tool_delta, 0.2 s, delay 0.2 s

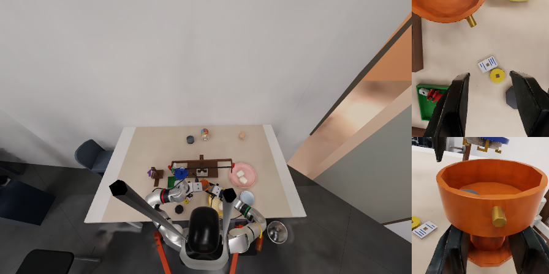R -11 963 375, -88 8 46, 43 -26 87, 32. L -86 934 323, 24 96 15, 12 13 -99, 37. Camera 1077, 0 78 63, 100 0 0

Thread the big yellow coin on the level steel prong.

R500500500500500500468 L461510536494489487501
